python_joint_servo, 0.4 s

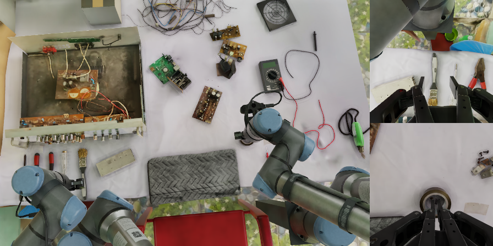R joints -39 -91 -137 -42 90 48, 334 -206 31, 0 0 -100, 4 -100 0, 6. L joints -42 -41 -145 -88 93 -138, 195 440 131, -7 -1 -100, -8 100 0, 48. Camera 171 52 1222, 20 -2 -98, -8 -100 0
right.servo_j([-0.688, -1.587, -2.397, -0.730, 1.573, 0.834])
right.gripper.move(0.006)
left.servo_j([-0.737, -0.713, -2.529, -1.528, 1.617, -2.405])
left.gripper.move(0.048)

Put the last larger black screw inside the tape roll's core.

right.servo_j([-0.686, -1.601, -2.404, -0.709, 1.573, 0.836])
right.gripper.move(0.000)
